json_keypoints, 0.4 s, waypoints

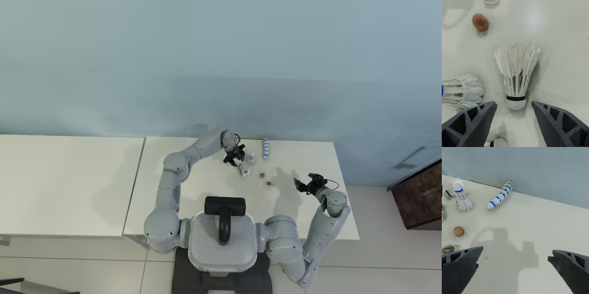R 362 -415 133, 76 28 -58, 36 -93 2, 79. L 479 -87 44, -14 -39 -91, -65 73 -21, 40. Camera -156 17 1245, 52 1 -85, 5 -100 2
{"right": {"points": [270.0, -449.3, 202.9, 343.8, -369.3, 132.2, 379.4, -461.5, 134.1]}, "left": {"points": [496.1, -40.1, 153.4, 459.9, -65.1, 37.9, 498.9, -108.4, 50.4]}}

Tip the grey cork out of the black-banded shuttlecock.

{"left": {"points": [491.7, -49.1, 129.3, 455.8, -74.2, 13.8, 493.8, -116.6, 25.8]}}
